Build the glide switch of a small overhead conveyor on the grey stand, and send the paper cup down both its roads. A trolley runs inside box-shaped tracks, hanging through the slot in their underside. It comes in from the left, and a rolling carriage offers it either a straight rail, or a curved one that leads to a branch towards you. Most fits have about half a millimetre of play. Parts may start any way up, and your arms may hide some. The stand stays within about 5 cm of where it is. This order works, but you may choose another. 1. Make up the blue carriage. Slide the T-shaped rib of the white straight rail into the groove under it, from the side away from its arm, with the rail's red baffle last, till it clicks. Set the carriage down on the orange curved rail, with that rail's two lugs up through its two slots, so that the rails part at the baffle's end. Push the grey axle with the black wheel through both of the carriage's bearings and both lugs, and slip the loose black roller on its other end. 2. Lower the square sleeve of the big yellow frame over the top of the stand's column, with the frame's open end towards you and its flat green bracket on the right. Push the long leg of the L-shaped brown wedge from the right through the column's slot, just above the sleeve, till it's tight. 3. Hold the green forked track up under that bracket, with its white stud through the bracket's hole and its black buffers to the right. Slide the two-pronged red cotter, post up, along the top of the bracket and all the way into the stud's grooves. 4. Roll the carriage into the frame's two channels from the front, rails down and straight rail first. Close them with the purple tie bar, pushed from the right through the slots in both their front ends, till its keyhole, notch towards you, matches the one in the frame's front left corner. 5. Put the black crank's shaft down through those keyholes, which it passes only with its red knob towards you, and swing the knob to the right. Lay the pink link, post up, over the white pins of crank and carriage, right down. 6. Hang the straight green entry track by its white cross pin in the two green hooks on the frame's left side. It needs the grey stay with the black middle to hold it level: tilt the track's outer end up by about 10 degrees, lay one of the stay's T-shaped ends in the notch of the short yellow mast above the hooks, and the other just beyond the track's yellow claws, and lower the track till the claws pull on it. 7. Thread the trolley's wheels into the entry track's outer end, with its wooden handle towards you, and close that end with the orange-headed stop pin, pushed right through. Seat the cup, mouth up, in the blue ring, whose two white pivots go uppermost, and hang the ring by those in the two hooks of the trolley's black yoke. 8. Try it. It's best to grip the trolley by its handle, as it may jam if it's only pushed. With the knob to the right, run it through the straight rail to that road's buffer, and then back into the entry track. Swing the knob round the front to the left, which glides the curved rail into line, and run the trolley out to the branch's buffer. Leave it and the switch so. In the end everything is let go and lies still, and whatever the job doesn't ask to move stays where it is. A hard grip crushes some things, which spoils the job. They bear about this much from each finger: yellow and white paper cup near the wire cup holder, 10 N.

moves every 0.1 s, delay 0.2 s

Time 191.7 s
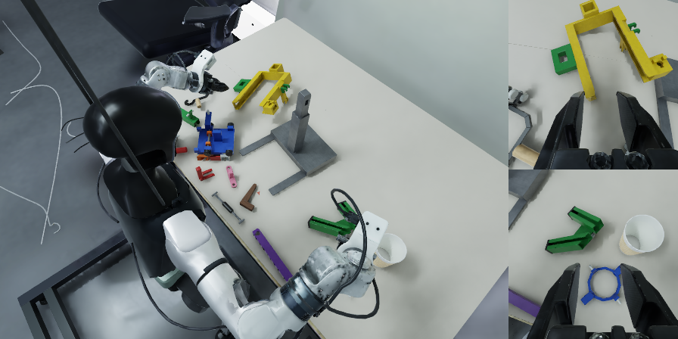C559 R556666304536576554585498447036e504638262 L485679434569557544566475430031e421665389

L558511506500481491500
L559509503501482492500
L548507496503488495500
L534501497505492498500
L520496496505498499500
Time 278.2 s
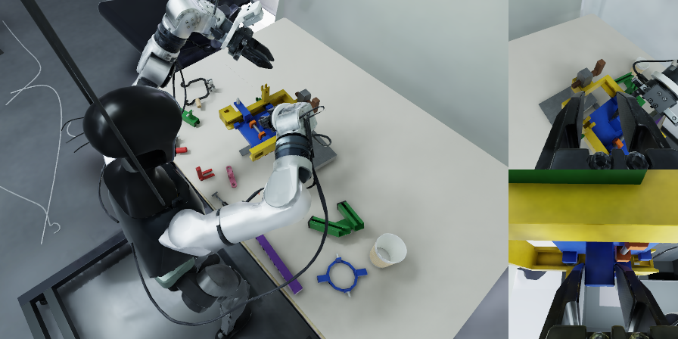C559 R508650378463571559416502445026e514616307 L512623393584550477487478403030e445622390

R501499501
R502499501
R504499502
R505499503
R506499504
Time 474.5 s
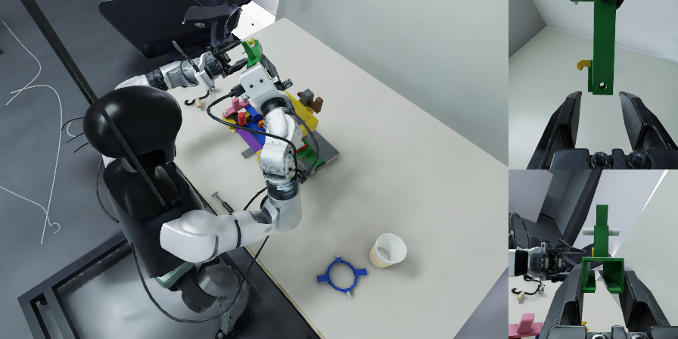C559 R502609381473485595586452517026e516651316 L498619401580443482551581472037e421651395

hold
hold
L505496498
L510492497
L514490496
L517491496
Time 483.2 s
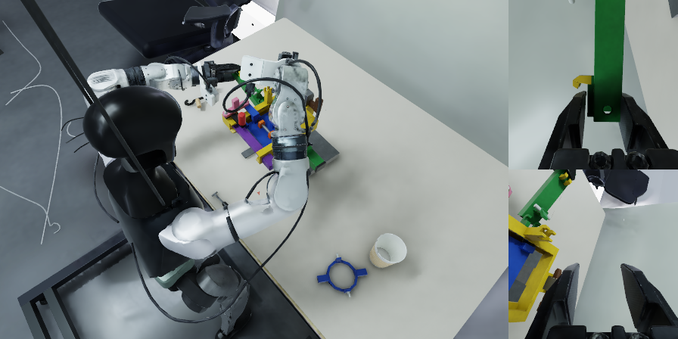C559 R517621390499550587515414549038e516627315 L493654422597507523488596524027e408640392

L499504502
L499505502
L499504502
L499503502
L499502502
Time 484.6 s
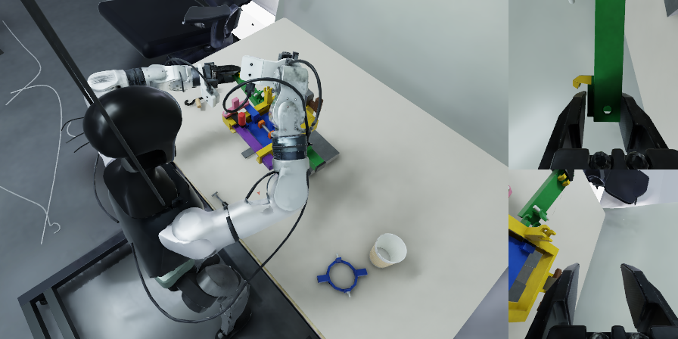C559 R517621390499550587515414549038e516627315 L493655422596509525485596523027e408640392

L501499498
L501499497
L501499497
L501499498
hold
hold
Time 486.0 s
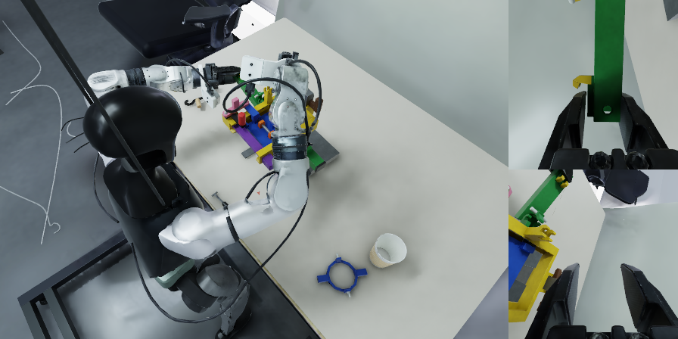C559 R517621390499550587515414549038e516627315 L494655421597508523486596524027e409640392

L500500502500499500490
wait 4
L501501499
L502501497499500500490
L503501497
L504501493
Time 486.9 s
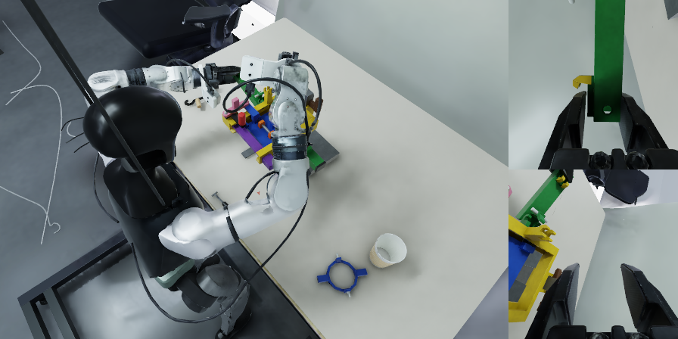C559 R517621390499550587515414549038e516627315 L494655422596508525486596524027e409641392

L503501493
L503501494
L504503493498500499490
L504506493496500498490
L504506492496501498490
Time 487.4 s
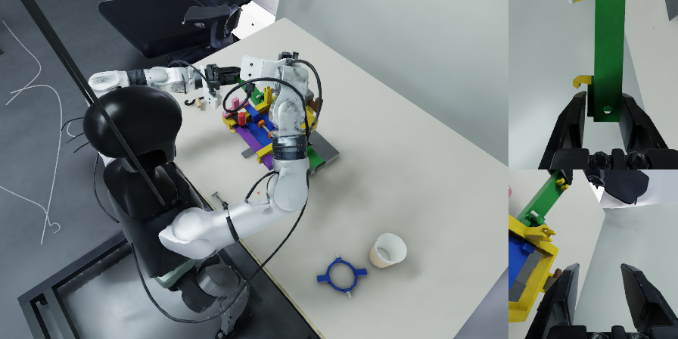C559 R517621390499550587515414549038e516627315 L495655421596508525486596523027e409641392

L503505491497503499490
L502504492498503500490
L502504492498503501490
L502504492498503501490
L502503492499503501490
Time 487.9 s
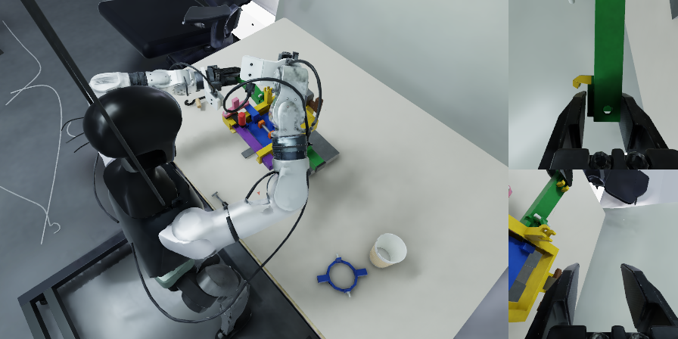C559 R517621390499550587515414549038e516627315 L495655421596506527488597521027e409642392

L500500500500500500490
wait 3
L497500500501502502490
L495499501502504503490
L494499501502504503490
L497499502502502502490
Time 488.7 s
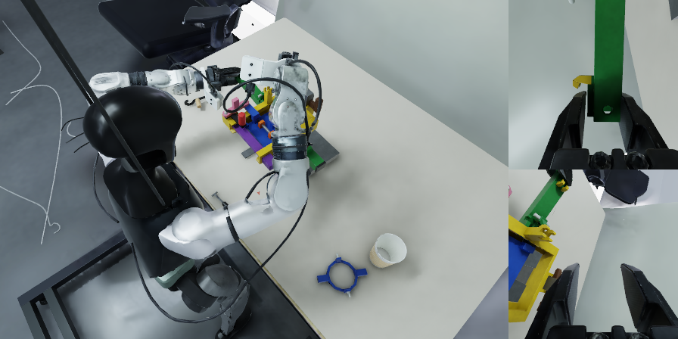C559 R517621390499550587515414549038e516627315 L495655420596508526487597522027e409642392

L497498505
L498498506
L498498506
L498498506
L498498506
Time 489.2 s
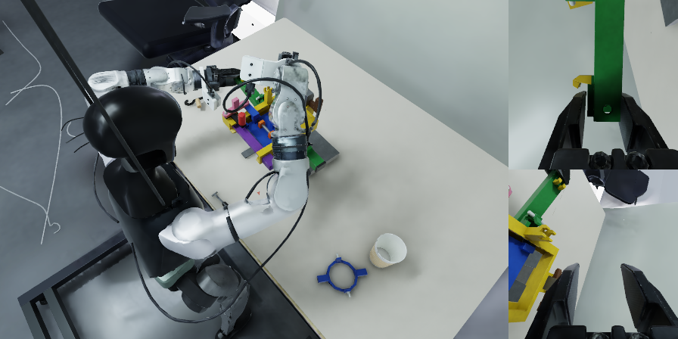C559 R517621390499550587515414549038e516627315 L494656419597509522486597522027e409641392

L498498505
L498498505
L498498504
L499499503
L499499502
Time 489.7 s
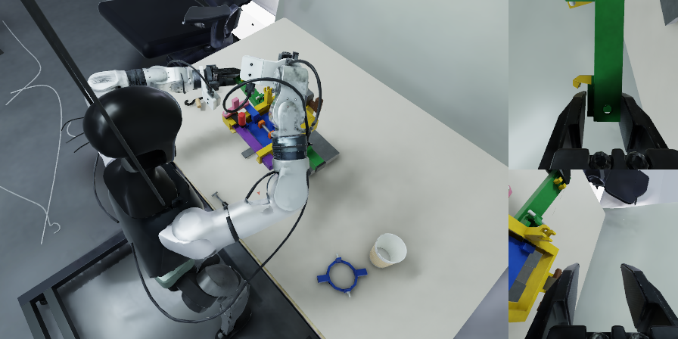C559 R517621390499550587515414549038e516627315 L494656420597509522485596523027e409641392

hold
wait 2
L499499503500500499490
L499498505
L499498503
hold
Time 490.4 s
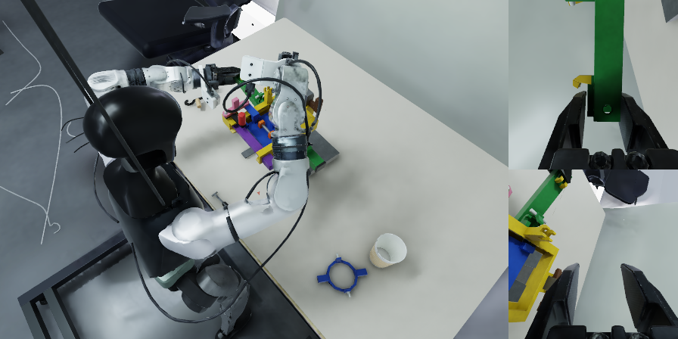C559 R517621390499550587515414549038e516627315 L494655421597509523486596523027e409640392

hold
hold
hold
L501500498499502500490
L502500498499503500490
hold
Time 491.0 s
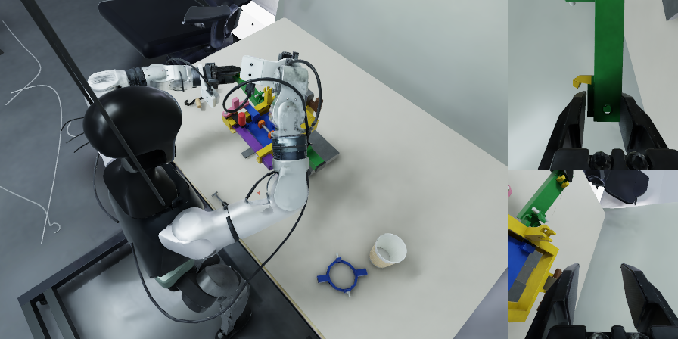C559 R517621390499550587515414549038e516627315 L494655421597509522486596523027e409641392

hold
hold
hold
hold
hold
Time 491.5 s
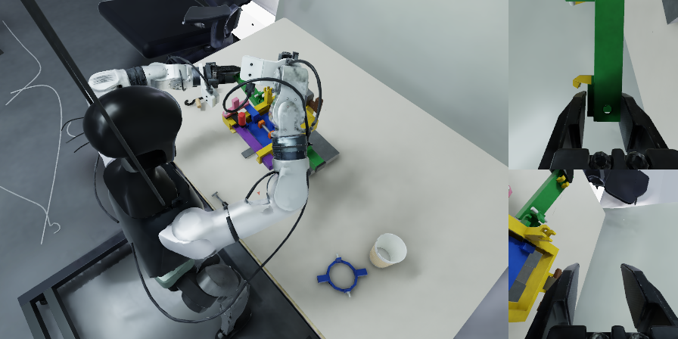C559 R517621390499550587515414549038e516627315 L494655421598509520486596523027e409641392

hold
L501500498
L501501497500499501490
L502501496
L503501492
L504501491
L504501492
L504504491498501499490
L505505490497501498490
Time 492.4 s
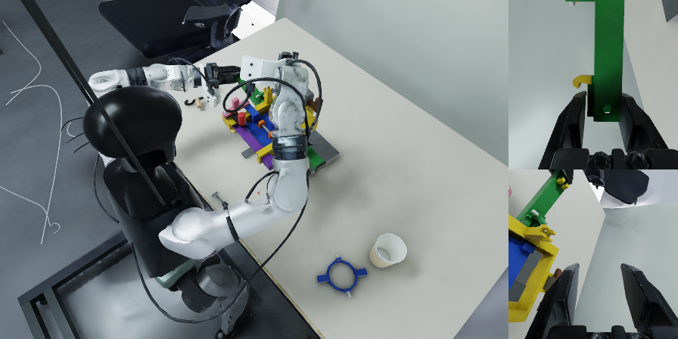C559 R517621390499550587515414549038e516627315 L494655421597510523485596523027e409641392

L504505491497501498490
L500500500500500500490
L500500500500500500490
hold
hold
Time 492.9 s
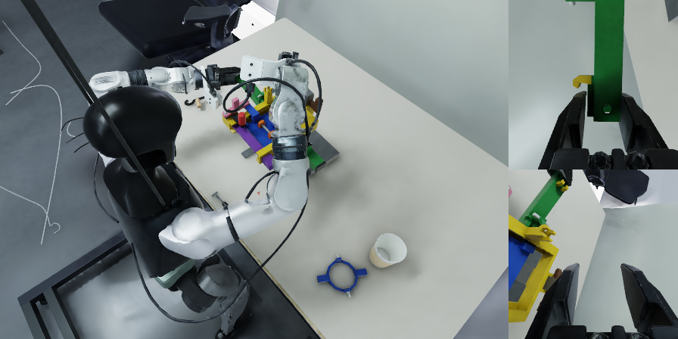C559 R517621390499550587515414549038e516627315 L495655421597508524486596522027e409641392

hold
L498500499500502501490
L495499499500504501490
L496499499500504501490
L498499500
L499499502
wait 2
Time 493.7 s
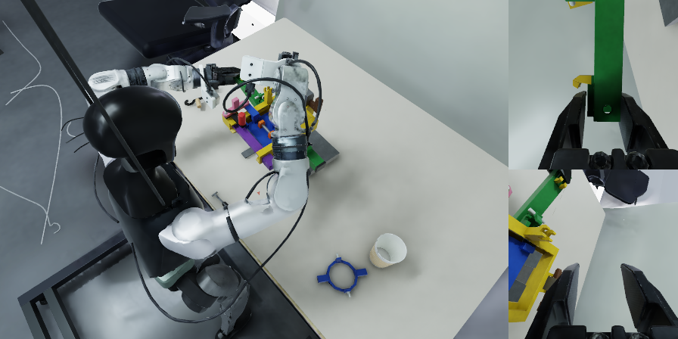C559 R517621390499550587515414549038e516627315 L494655420598510520486596523027e409641392

hold
hold
L499499502501499500490
L499498503
L499499502
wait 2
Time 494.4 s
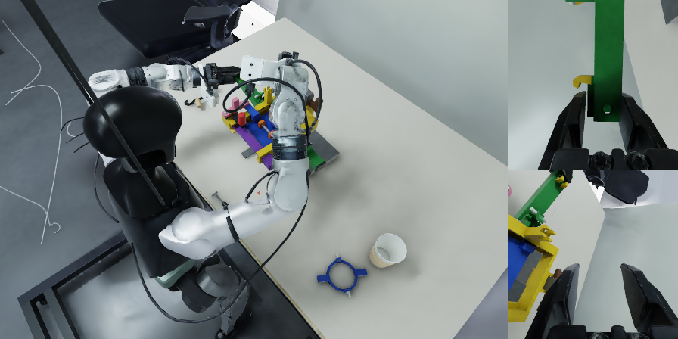C559 R517621390499550587515414549038e516627315 L494655421597509521486596523027e409641392

hold
L500500499
L501501497500499500490
L502501495
L503502493
L504502491
L504502492
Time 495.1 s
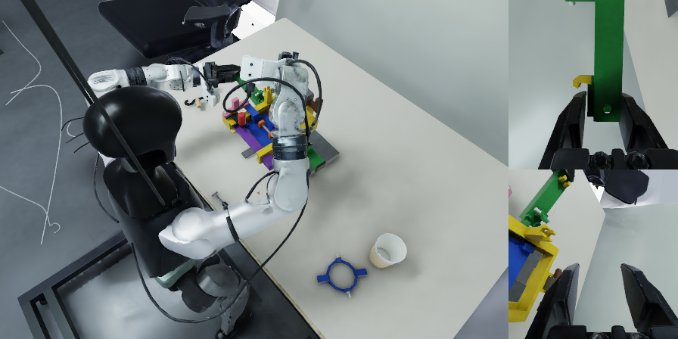C559 R517621390499550587515414549038e516627315 L494655421597508523486596524027e409641392

L505505491498502499490
L506507490496502498490
L505506491496502498490
L503504492497502499490
L503503492498502500490
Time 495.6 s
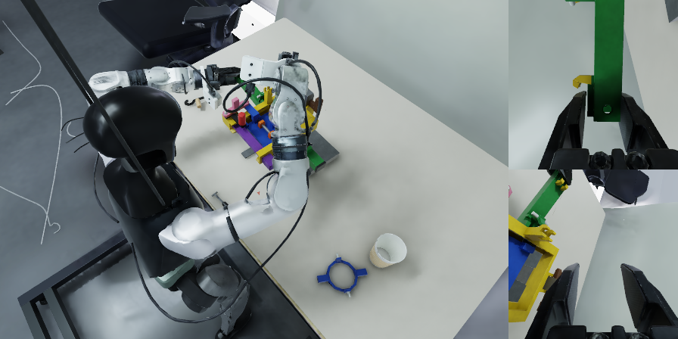C559 R517621390499550587515414549038e516627315 L495656421597507524487597522027e409641392

L503503492
L503503492498502500490
L503503492498503500490
L502503492498503500490
L502502493
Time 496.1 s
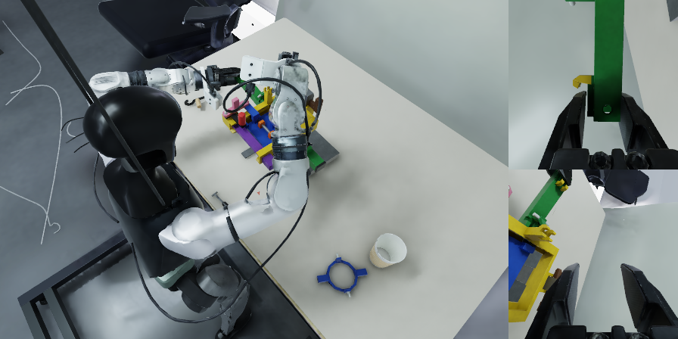C559 R517621390499550587515414549038e516627315 L495656421597507525488597522027e409642392

L500500500500500500490
hold
L499500500
L499500501
hold
L496498502501502502490
L494497503502504504490
L495497503502504503490
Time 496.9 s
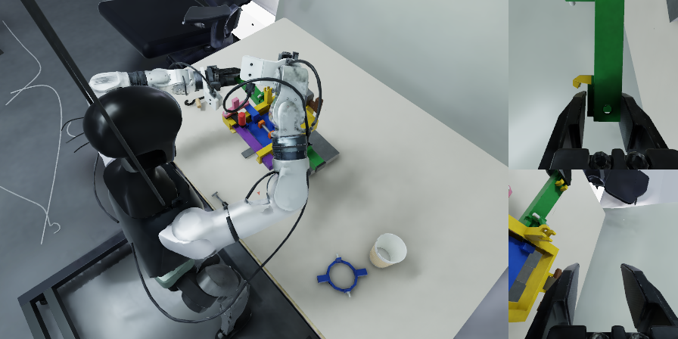C559 R517621390499550587515414549038e516627315 L495656420597507525487597521027e409641392

L497497505
L497498507
L497497507
L497497507
L497497507
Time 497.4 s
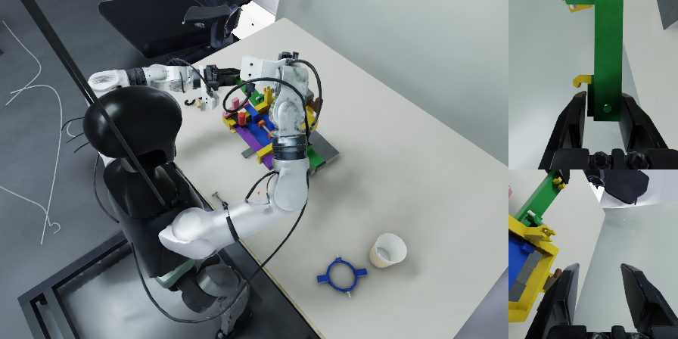C559 R517621390499550587515414549038e516627315 L494656419598510519486597522027e409641392

L498497507
L498498506
L498498505
L499498503
L499499503
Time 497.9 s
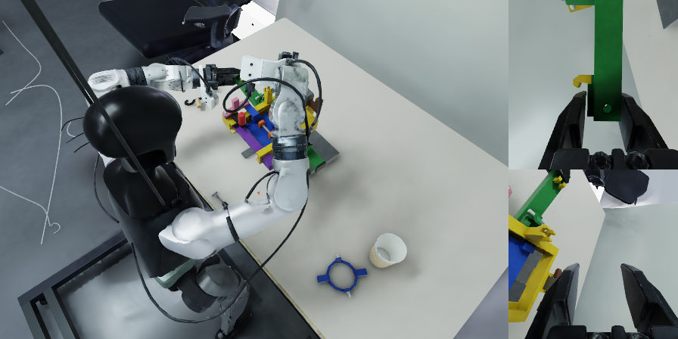C559 R517621390499550587515414549038e516627315 L494656420598510519486596523027e409640392

L500499502
hold
hold
hold
hold
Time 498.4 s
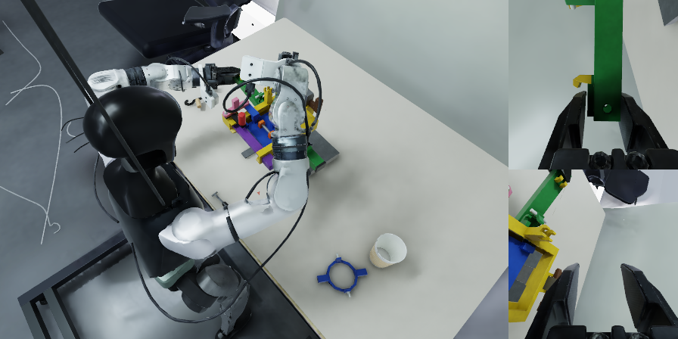C559 R517621390499550587515414549038e516627315 L494655420598510520486596524027e409640392

L500499501500501500490
L501499503499503501490
L501500502499503501490
hold
L499502500
hold
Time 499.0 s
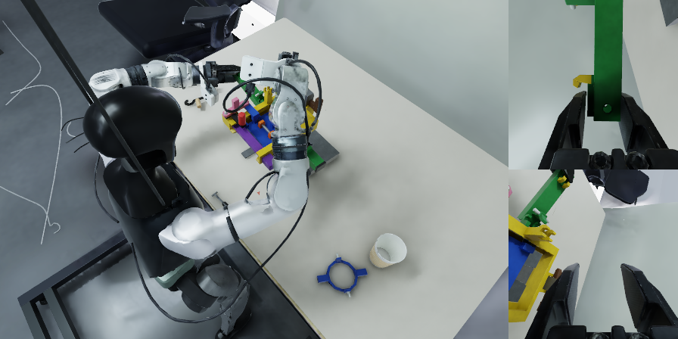C559 R517621390499550587515414549038e516627315 L494655421598510518486596523027e410641392

hold
L500501499
L500501498500501501490
L500501498
hold
hold
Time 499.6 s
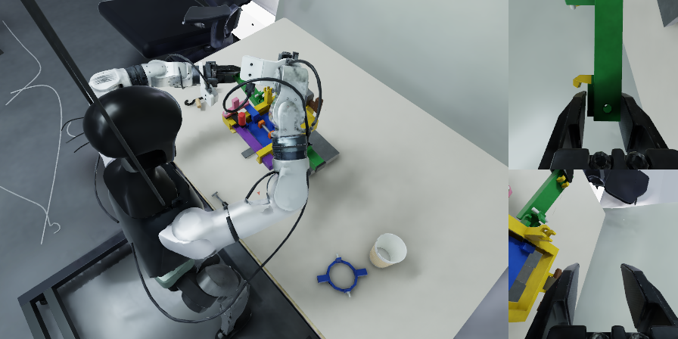C559 R517621390499550587515414549038e516627315 L494655421598511517485596523027e410641392

hold
L501499499
L502499498
L503499497
L503500494
L504500492
L505501490
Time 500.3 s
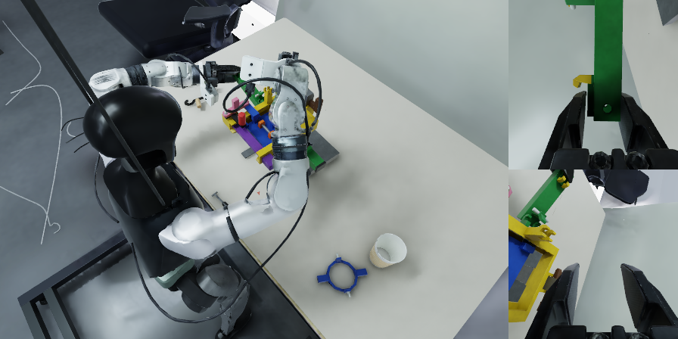C559 R517621390499550587515414549038e516627315 L494655422598511519485596523027e410641392

L505503491498502498490
L506505490497502497490
L505505490497502497490
L503504492497502499490
L503503491498503500490
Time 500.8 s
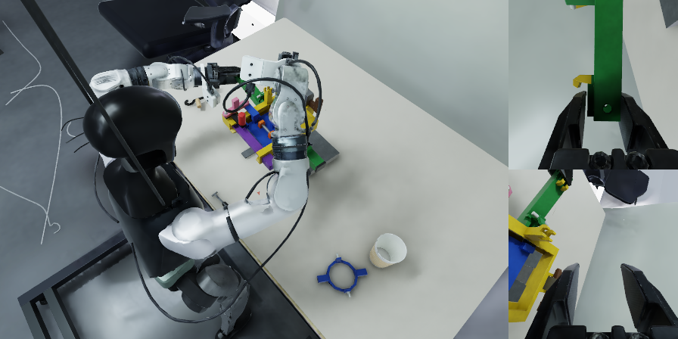C559 R517621390499550587515414549038e516627315 L495655421598509519487597522027e410642392

L503503491498503500490
L503503492498503500490
L503503492498503500490
L502503492498503500490
L500500500500500500490
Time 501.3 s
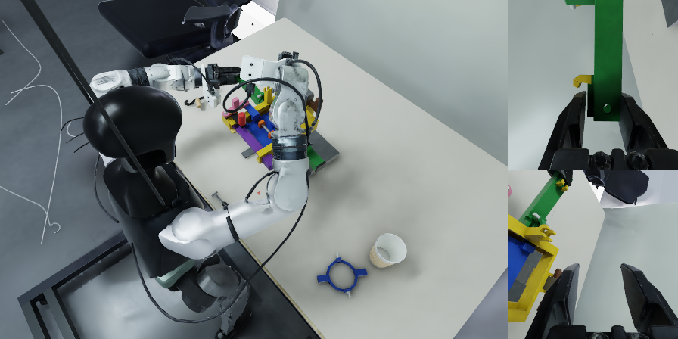C559 R517621390499550587515414549038e516627315 L495656421598508519487597522027e410642392

hold
L499500501
hold
L499499500501502501490
L498499499501503503490
L497499498502503503490
L497499498502502502490
L498500497
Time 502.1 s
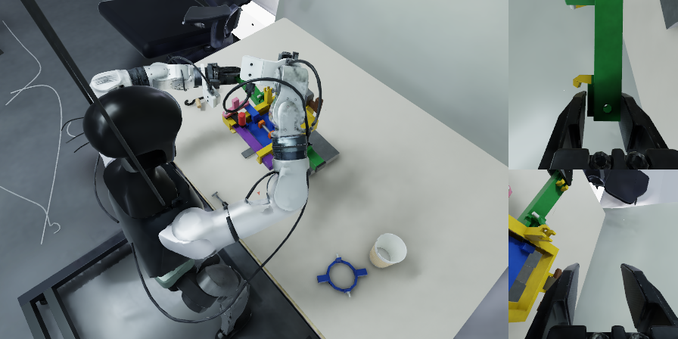C559 R517621390499550587515414549038e516627315 L495655420598510517486597522027e410642392

L499500497
hold
hold
hold
hold
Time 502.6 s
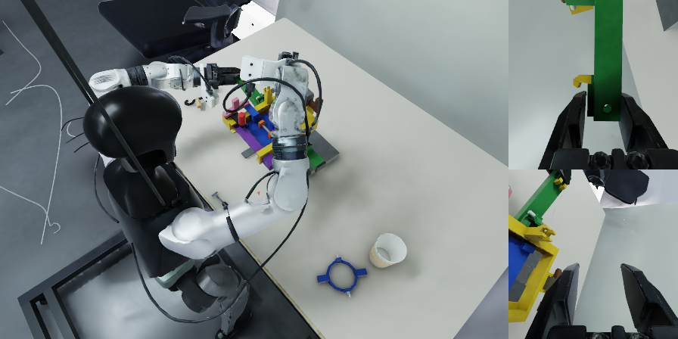C559 R517621390499550587515414549038e516627315 L495655419598510517486596523027e410641392

L500500500
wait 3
L501500500
L503501499
L504503497498501499490
L504504496497501498490
L503503497497500498490
L502502498
L501502499
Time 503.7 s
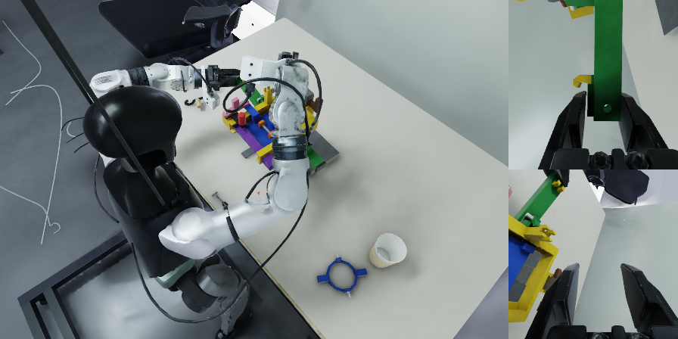C559 R517621390499550587515414549038e516627315 L496656418598509515487597522027e410642392

hold
hold
hold
hold
hold
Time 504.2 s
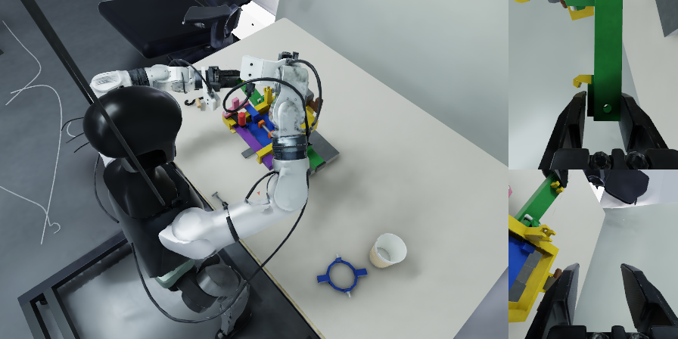C559 R517621390499550587515414549038e516627315 L496656418598509515488597521027e410642392

hold
hold
L501501500499500499490
L501503500498500498490
L501504500497500498490
L501505500496500498490
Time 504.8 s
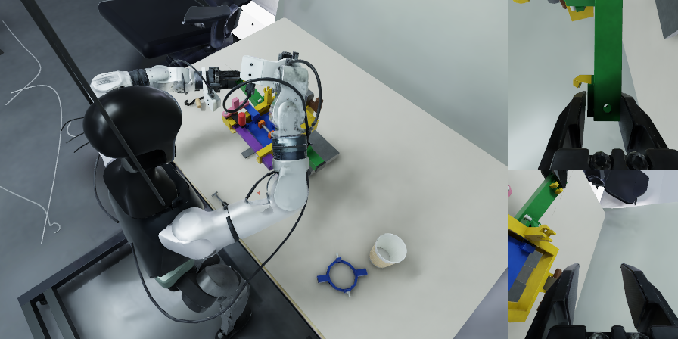C559 R517621390499550587515414549038e516627315 L496657417599508515489597519027e410642392

L501505500496500498490
L500500500500500500490
L500500500500500500490
hold
hold
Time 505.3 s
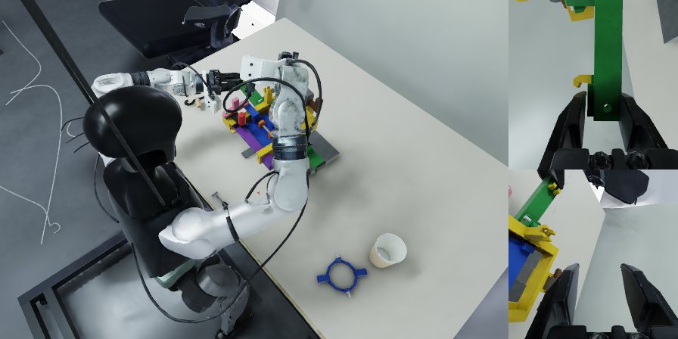C559 R517621390499550587515414549038e516627315 L496658417599507515491598516027e410644393

hold
L501502500498500498490
L501505500497501497490
L502507500495501496490
L500500500500500500490
L500500500500500500490
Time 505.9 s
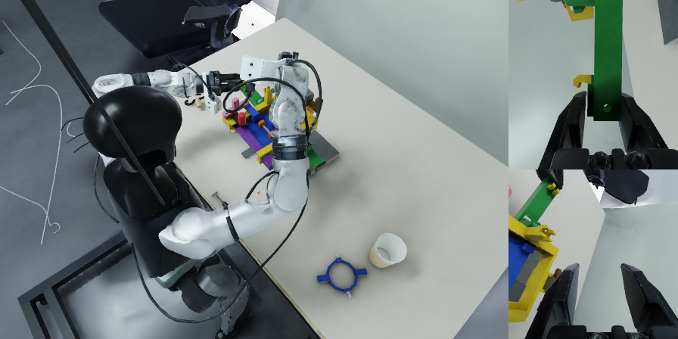C559 R517621390499550587515414549038e516627315 L496659417599504515494599513027e411644393

hold
hold
hold
L501501501498500498490
L501503501496501497490
L501505501495501496490
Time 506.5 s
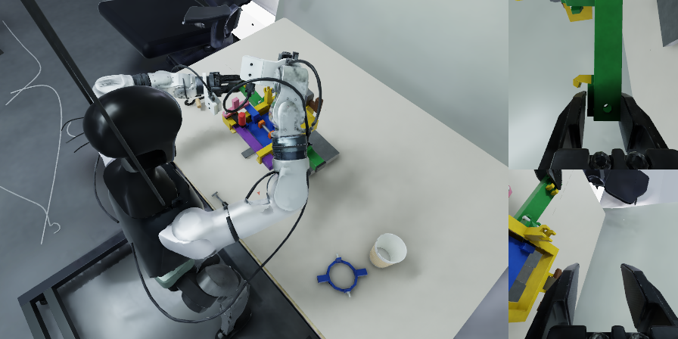C559 R517621390499550587515414549038e516627315 L496660417599504515494599513027e411645393

L500500500500500500490
L500500500500500500490
hold
hold
hold
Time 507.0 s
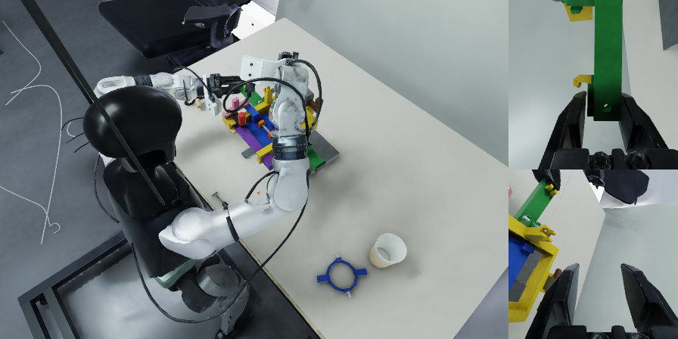C559 R517621390499550587515414549038e516627315 L497661417599503514496599510027e411646393

L500500500500500500524
L500500500500500500524
L500500501500500500519
L499500503
L499500503
L499500504
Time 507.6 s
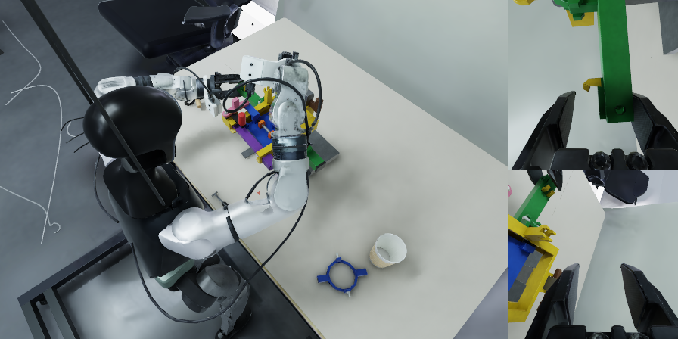C559 R517621390499550587515414549038e516628315 L497661416599502512497600509049e411646393

L499500503
L499500502
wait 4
R505506491502499508481 L499500502
R511511482503499517481 L499500503501501500500
R515515465507499526489 L498500504
R512514455509499530500 L497500505502502501500
R507511445510500529500 L497501504502502502500
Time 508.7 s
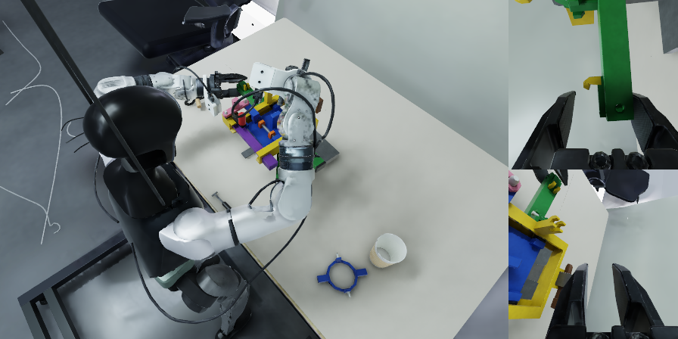C559 R522626384492548588531418548020e518633308 L497660417599502512497599510049e411646393

R498507444509500527500 L496500505502502501500
R488506443506501523500 L496501505501502501500
R479505444503501519500 L496501505501503501500
R476509455500502512500 L497501505501503501500
R478508465500504506500 L497502504501503501500
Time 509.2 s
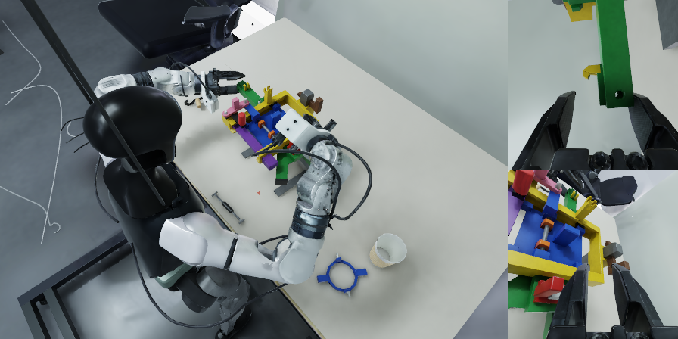C559 R525637358481536591567437539020e518646285 L495660419600503508496599513049e412646393

R503515478501510494500 L496502504501502501500
R529523485500517486500 L496501504501502501500
R544531486496517480500 L497501504501502501500
R544539483491516480500 L497501504501503501500
R538546478486512482500 L497501503501503501500
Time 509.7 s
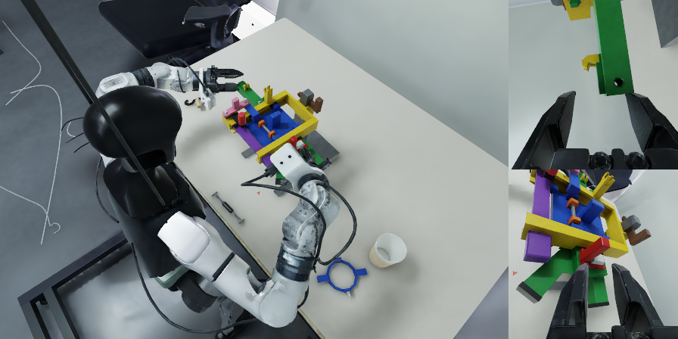C559 R529647347498539592570435529020e510651271 L494660420600504505495599515049e413646394

R533550475483510484500 L496501503501503501500
R525553471479506487500 L496502503501503501500
R519555468477505490500 L496503503501503501500
R510556464474503495500 L496504503
R504555462473502498500 L496504503500502502500
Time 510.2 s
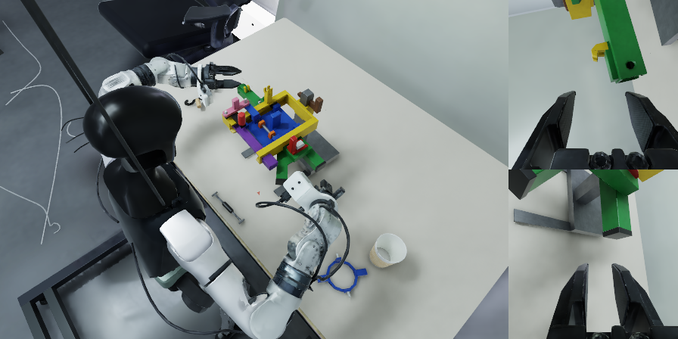C559 R542669336521560577560430538020e506653265 L492659422600504501496598518049e415646394

R493553460472502504500 L495503502499502502500
R485552458471502510500 L494504503497501502500
R468546468477500518500 L493505502495499502500
R454541479483499524500 L494503502494498502500
R442530497493497528500 L495502501493498501500
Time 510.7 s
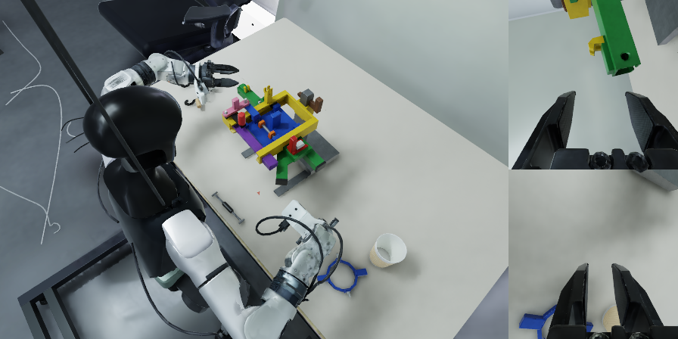C559 R539691320517586547566455560020e503651262 L490660423600507499494598517049e416646394

R435522510500496530500 L496502498493498501500
R432512519506495530500 L490505499485493502500
R432507522507495529500 L485506499476488503500
R432501521507494529500 L482505497468485503500
R432497520507493528500 L482506496465483503500
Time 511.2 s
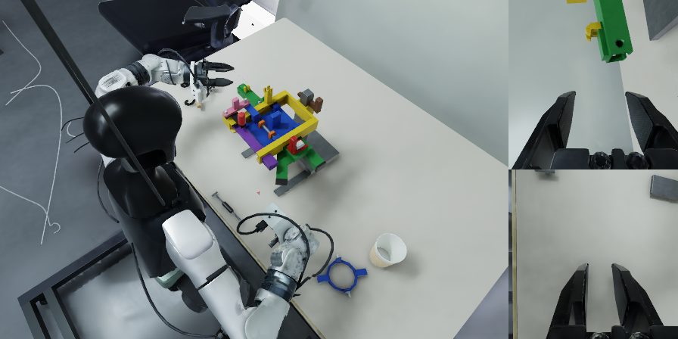C559 R514699324479585548575483564020e502656263 L485661426599512510488599500049e411642392

R444500516505494521500 L481505498464482503500
R458505512502495514500 L481508498463481503500
R476506505500497508500 L480509499463481503500
R486505500499498504500 L478511499463481504500
R492503498 L477513498463481504500
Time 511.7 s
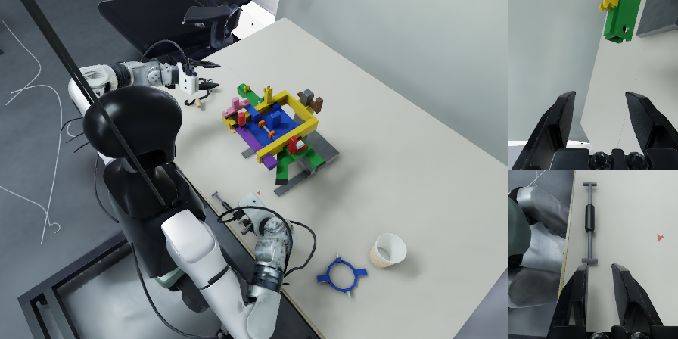C559 R495699332454572553574497568020e501662265 L475662427592527529490586451049e404631386

R493502498 L476513499463480505500
R494501498 L475514499463480505500
R494501498 L475515499462480505500
R495501498 L474515499463480505500
R497501499 L475514499463480505500
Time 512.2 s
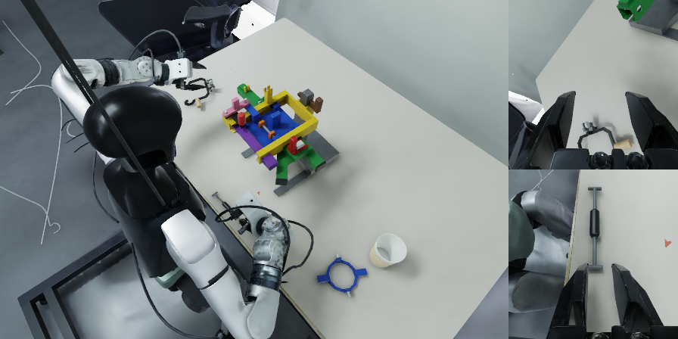C559 R494699332454572552573498568020e501663266 L464665427579551535505550414049e402622381

L476511498464480504500
L475509500465479505500
L476505504472482505500e497507503
L480504503478485504500e496511506
L486506502486491503500
